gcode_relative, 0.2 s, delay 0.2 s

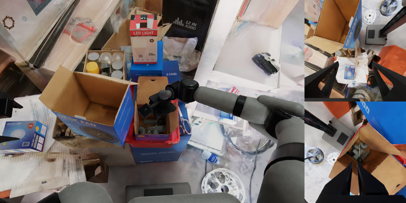R 388 9 270, -20 23 -95, 82 57 -3, 13. L 273 420 522, 18 -41 -89, -98 -6 -17, 89. Camera 44 49 1023, 48 -3 -87, -5 -100 0

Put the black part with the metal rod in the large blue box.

T1 G91 G1 X2.9 Y0.9 Z-11.1 A0.2 B0.0 C1.1 S13.4
